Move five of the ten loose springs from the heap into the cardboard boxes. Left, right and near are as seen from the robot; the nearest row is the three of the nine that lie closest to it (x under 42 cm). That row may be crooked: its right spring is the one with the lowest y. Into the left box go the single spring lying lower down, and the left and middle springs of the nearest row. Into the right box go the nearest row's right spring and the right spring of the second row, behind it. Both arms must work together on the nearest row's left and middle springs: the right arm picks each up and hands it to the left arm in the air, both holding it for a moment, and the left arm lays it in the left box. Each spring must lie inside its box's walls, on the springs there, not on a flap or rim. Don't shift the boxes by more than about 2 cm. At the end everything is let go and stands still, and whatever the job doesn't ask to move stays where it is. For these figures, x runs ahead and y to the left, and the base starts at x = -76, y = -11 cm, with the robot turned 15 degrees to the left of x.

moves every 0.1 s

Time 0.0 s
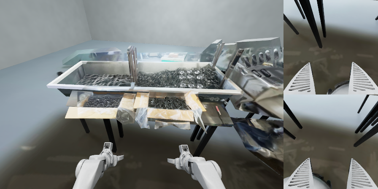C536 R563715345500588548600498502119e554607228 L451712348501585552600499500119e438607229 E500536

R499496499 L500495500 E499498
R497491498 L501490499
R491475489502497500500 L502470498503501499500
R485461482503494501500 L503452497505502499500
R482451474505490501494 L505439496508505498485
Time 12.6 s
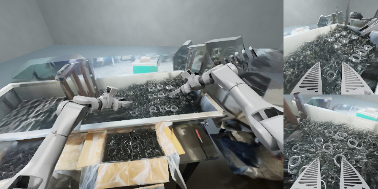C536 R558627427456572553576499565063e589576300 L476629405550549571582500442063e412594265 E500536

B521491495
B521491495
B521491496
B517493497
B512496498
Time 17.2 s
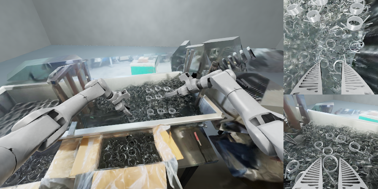C536 R549632424447567552573504568050e586582297 L477663405545585527536510407064e419567304 E500536

L503495482491500497500
L505492485492501498500
L504494490495501499500
L502495495e495491502
L501498497e495493501
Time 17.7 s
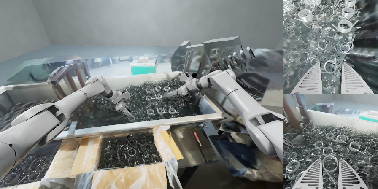C536 R549632424447567552573505568050e586582297 L479661399547586518534501406064e419563306 E500536

L496496503
L498498502
hold
hold
R498499496 L500504500
R495499493 L501508500
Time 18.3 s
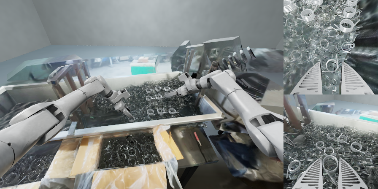C536 R547632423447567552573505569050e587583295 L478661400547586519535501406064e419563306 E500536

R488496478501498501490 L505519500
R480494463501496502490 L507528500
R472496450501492503490 L507528499
R467498444502490504490 L506523499
R464499441502488504490 L504513500
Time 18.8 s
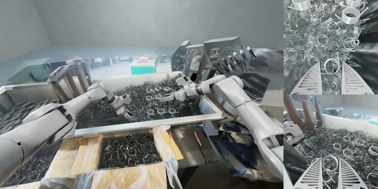C536 R533627402437562547563506578050e592592282 L480672400547586518535501406064e425564308 E500536

R463502440502488504490 L503506501
R462501442503488503490 L502502501500500500460
R460502442503488503490 L501501500500500500460
R459504444503488503490 L500500500500500500460
R459505445503489502490 L500500500500500500460
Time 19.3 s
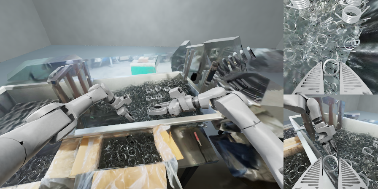C536 R513627373424556535545505589050e595600266 L480673400547586518535501406051e426564308 E500536

R458508446502490501490 L500496500500500500460
R457510447502491500490 L500492500
R457515450502493498490 L499475498e480492496
R457518452502494497490 L499460497500499499490e472489493
R460525457501497495490 L497448496503498497490
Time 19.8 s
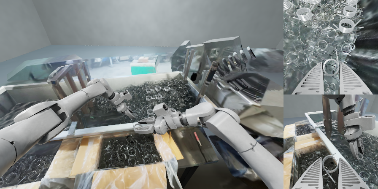C536 R491634347422557525532501595050e593605253 L482661400548585520536501407051e419562306 E500536

R462529462500500493490 L498446490504497495490
R468535472499504492490 L494453478504496494490
R475539482498507491490 L491457473504495493490
R485545493497509491490 L484464465503493493490
R491547501497510491490 L480468461502491492490
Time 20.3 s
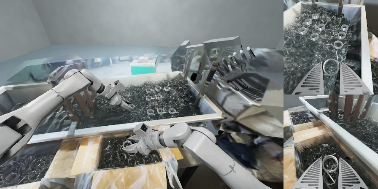C536 R477655335434569529540499592050e583610246 L479633391557575533545504411051e398564288 E500536

R497543506498508494490 L473477456501490492490
R499535504499504498490 L468484453500490493490
R501522504 L463494451498490495490
R501512502 L461498451497490495490
R501504503501500499517 L459504451495489495490
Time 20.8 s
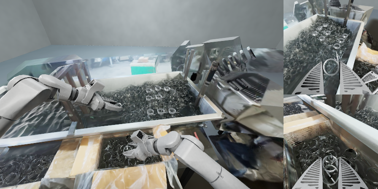C536 R477668335437572531544499590050e579611243 L461618373559566547562500422051e384567257 E500536

R501501503501500499517 L457509451494489496490e487498435
R502499504501501500516 L454513452494489497490e492497436
R503499505 L451515453494488498490
R504495504 L450517453492488497490
R505490503 L449517455492488497490
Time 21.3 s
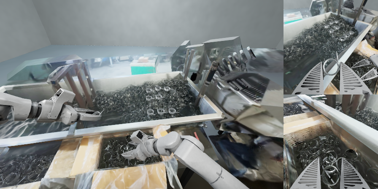C536 R477667335437571532544499590065e579611243 L435618354551566556578493437051e382567228 E500536

R512475501501500500500 L445518459493487499490
R517462499501500501500 L445519460493487499490
R524453506504499503500 L444520463492488500490e505489462
R528451511506498506500 L441521465492487500490e504486467
R531456520506499507500 L441522467493487501490
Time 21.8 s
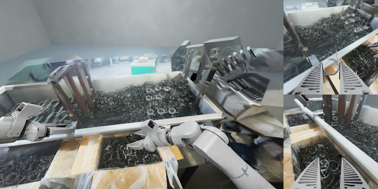C536 R487645339432565534543497590065e587609244 L405625337537572559590488458051e385564208 E500536

R531461525505500507500 L442522468493488502490
R531470535504501506500 L440523471494488503490
R531478541503503505500 L440524472494487503490
R531486551500506501500 L440526473494487503490
R531492557498508499500 L440527475494488504490
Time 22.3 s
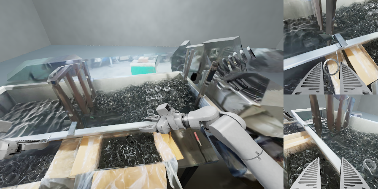C536 R501634357429559540547498588065e591606251 L375637324520579558597490480051e387561201 E500536

R530497563496510496500 L440529478494488505490
R529502565495511494500 L440531479495488506490
R527504565495511493500 L445535482495489506490
R527504565495510492500 L448537483495490505490
R522502553496507493500 L460537489497492504490
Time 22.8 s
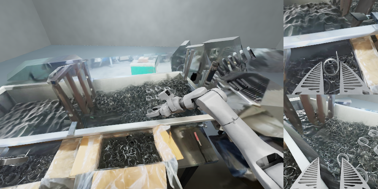C536 R513639385443570543561501580065e586600274 L348654314502585552600499499051e387562202 E500536

R518498543498505495500 L469536494498494504490
R511498526499503498500 L484531498499497502490
R506497515 L493526500
R503498507 L497516501
R501497505 L498508501
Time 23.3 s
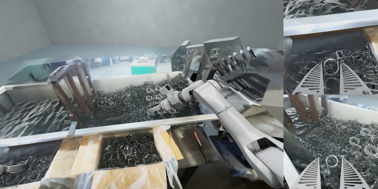C536 R517640394446573543563501577065e584596282 L342667312498586550600501503051e387566205 E500536

R501498504 L499503501
R501498503
R501498503
R501498503
R501498503
R501498503
R501498503
R501498502
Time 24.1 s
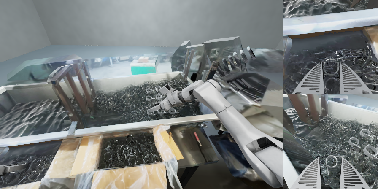C536 R517639394446572543563501577065e584596283 L342668313497586551600501503051e387567205 E500536

R501499501
hold
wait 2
R499503503 L500500500500500500515
R498508504 L500500500500500500515
R494519507 L500500500500500500514
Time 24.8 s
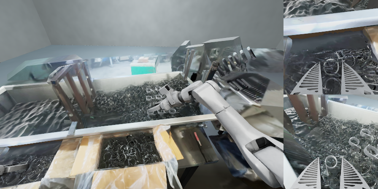C536 R516642395446572543563500577065e583596283 L342668313497586551600501503063e387567205 E500536

R492528510
R491528508 L500495499
R492523507 L500490498
R494514504 L506481494503502501500
R497507502 L512476491506503502500
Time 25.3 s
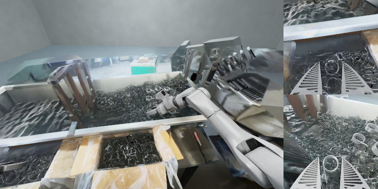C536 R513652398446572543563501577065e578598283 L342662312496584554600503502064e390566200 E500536

R499503501500500500460 L530472487513507505500
R500501501500500500460 L545468485519510509500
R500501501500500500460 L552468481519510508500
R500501500500500500460 L553466481519510506500
R500495500500500500460 L553464484517510501500
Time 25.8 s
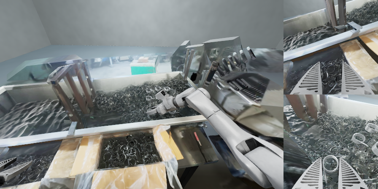C536 R513652399446572543563501578051e578598283 L364644308499562578598517488064e411566175 E500536

R500490500 L557464485515510497500
R498480497501498503490 L558462488512511492506
R495472495501496506490 L559462490510512489506
R480467481502491514490 L558462492506512486505
R466464468502488522490 L558463494503513483500
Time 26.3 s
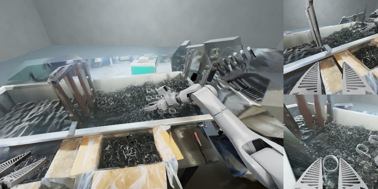C536 R506638394432562540555507583051e581598281 L394625304525544586595503470070e421561167 E500536

R460467459501488524490 L558466496499513480500
R458469456500489524490 L558467499496514478500
R455467455499490524490 L556469501492513474500
R454467455498491523490 L553471503489513472500
R454465455498493523490 L549475505486511470505e455486527
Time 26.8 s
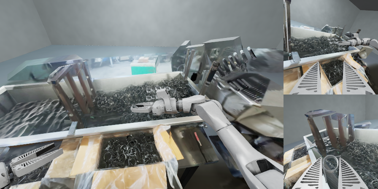C536 R485620373407528525532526591051e578605270 L421608306560532574578458454072e409557172 E500536

R455464456498494524490 L544476509485510469500e455491533
R456464455498495525490 L538484509483508468500
R456463456498496525490 L533486513482506468500
R458463457497497524490 L526488516482503468500
R460464458497497523490 L521489517482501467500
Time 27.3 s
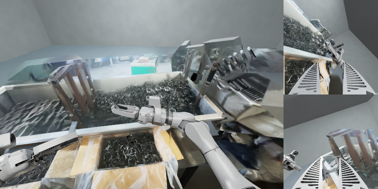C536 R464601352402489517512538592051e565611255 L439600312579509561534411469075e393559188 E500536

R468470466498498517490 L514493519482499468500
R476477474498500511490 L510495521482497469500
R486486485499501506490 L506498523483494470500
R493493491 L503501523484493471500e494506517
R497497497e503500498 L498504525485492473500e493502516
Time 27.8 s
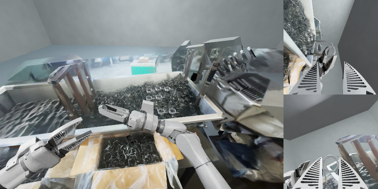C536 R455593343404476517506540591051e558613246 L444598323570484569480402498075e390568199 E500536

R498499499 L494509526484491476500
L494508525488493482500
L495507523492494488500
L497503517497497494500
L499501509
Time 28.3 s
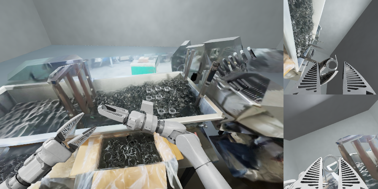C536 R455592342405476517506540591051e558613246 L442602333559480579457411510075e389570204 E500536

L499498504
L500496501
L500497500
L500497500
L500497500
L500497500
L500497500
L500498499
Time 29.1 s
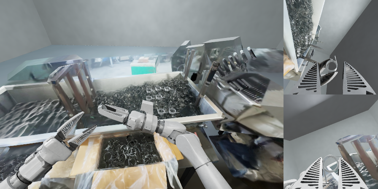C536 R455592343405476517506540591051e558613246 L442601334559480578456411510075e389571205 E500536

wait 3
L503498502500499499500
L506497504
L515495509
L521492514499499499500
L524489516
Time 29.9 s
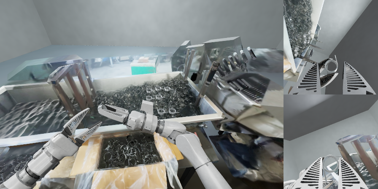C536 R455592343405476517506540591051e558613246 L448598338557479579455411510075e390572205 E500536

L524488517
L520490515
L516491512
L509495508
L505497504
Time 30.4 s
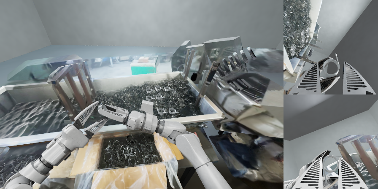C536 R455592343405476517506540591051e558613246 L456595343557479579455411510075e390574207 E500536

L502499502500500500460
L501500501500500500460
L500500501500500500460
L499500501500499500460
L499500501500499500460
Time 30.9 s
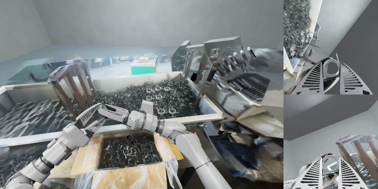C536 R455592343405475517506540591051e558613246 L456594343557479579455411510053e390574207 E500536

L499500501500500500460
hold
hold
hold
hold
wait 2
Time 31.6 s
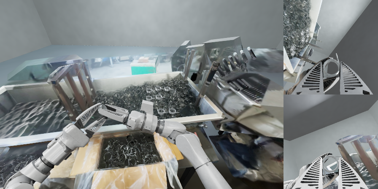C536 R455592343405475517506540591051e558613246 L456595343558479579455411510053e390574207 E500536

R500500499500500500516
R500500499500500500516
R500500499500500500515
hold
hold
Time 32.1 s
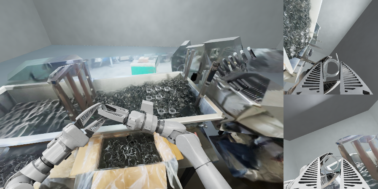C536 R455592342405475517506540591064e559613246 L456594344557479579454412510053e390573207 E500536

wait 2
R508500500 L497502497
R516499500 L493504494
R530501503498501499500 L481511486499500507490
R539505505497503497500 L472517479498501513490
R546515514494507493500 L463526476495501520490
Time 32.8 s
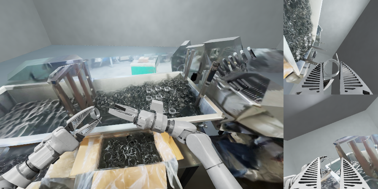C536 R468594345405479521511542590064e565613244 L446598339559487580467406510053e389567203 E500536

R549523522492510490500 L457531476493500526490
R549529527492511487500 L452536476491499528490
R548531528492511485500 L451537476491499527490
R547531530493510484500 L448536478492498525490
R545531531493510484500 L444536479493497524490e506485482
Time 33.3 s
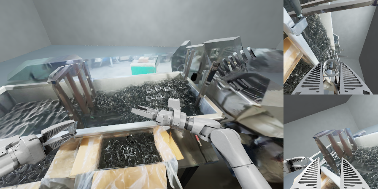C536 R493609360409507541539548579064e576611243 L420613330554525581513403521053e387551194 E500536

R545530534494511482500 L442535481493496523490e507491484
R546529535495510481500 L441533483494495522490
R546528536496510480500 L441532484494495521490
R546528537497511479500 L439532485494495521490
R545526536498511478500 L438532486493494521490
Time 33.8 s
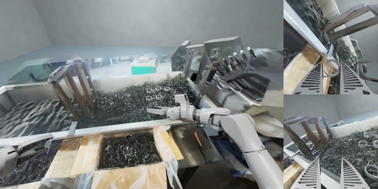C536 R515626377427540555568535565064e583609252 L390629322532551580547418533053e389547188 E500536

R544526536499510477500 L438531487493493521490
R542524534500510477500 L438530487493493521490
R541521533500511477500 L439529488494494521490e504509496
R531515526501509481500 L439529490493493521490e504512499
R523508521502506485500 L439527493493492520490
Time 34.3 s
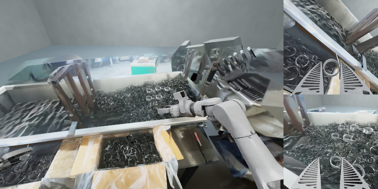C536 R534639392457563565586505552064e584606262 L358645316500567574569446549053e390549188 E500536

R512503513501503491500 L439527495493492521490
R507500508501502496500 L439527495492492522490
R503498504e507497502 L441525498490491522490
R500499502e508497501 L442524500489491522490
R501498503 L453519505489491520490e494525526
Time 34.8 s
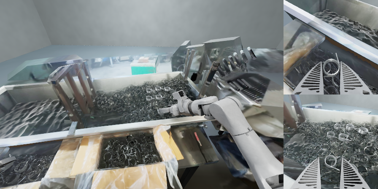C536 R537640394463565566587500549064e585605264 L328660312463573557573486566053e388555195 E500536

R500497503 L462515508490491519490e495528529
R498497502 L481513511495495511490
R498497502 L492512509499498504490
R499498501 L496510503
R499499501e508497501 L498507501
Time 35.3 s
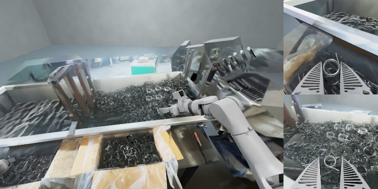C536 R537640394462565566587500549064e585605264 L322668314450571549570500572053e387563203 E500536

R499498501e508497501 L498503500
R502498502
R500498502
R499498501
R499498501
R499498501
R499498501
R499498501
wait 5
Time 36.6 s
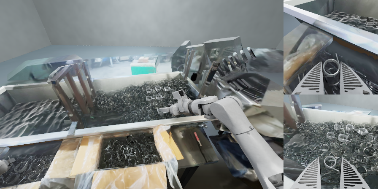C536 R537639395463565566587500549064e587604264 L321668314449571549570501572053e387563203 E500536

R498504502 L500500500500500500514
R497508504 L500500500500500500514
R495519510 L500500500500500500513
R493527514
R493526514 L502495499
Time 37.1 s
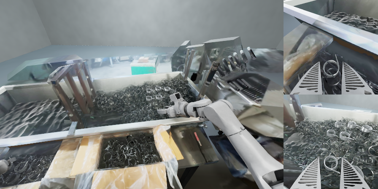C536 R534647398463565566587500549064e586605265 L321668315449571549570501572065e387563202 E500536

R495521512 L503491498
R497512508e500498504 L509485495501502499500
R498506504 L515482493503504498500
R502502502500500500460 L533481496508511496500
R501501500500500500460 L548481499512516495500
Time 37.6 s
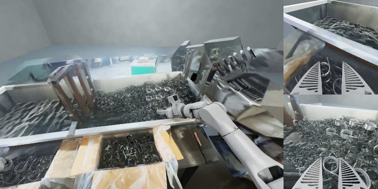C536 R533652401462564567587500549050e585604266 L331657317458567562578492562065e390559194 E500536

R501501499500500500460 L554481497512517494500
R500501499500500500460 L555480497512517494500
R500496499499500500460 L556479499512517494505e519494473
R501491499 L556479499512516493505e518498478
R499481498501500504490 L557477501512515493500
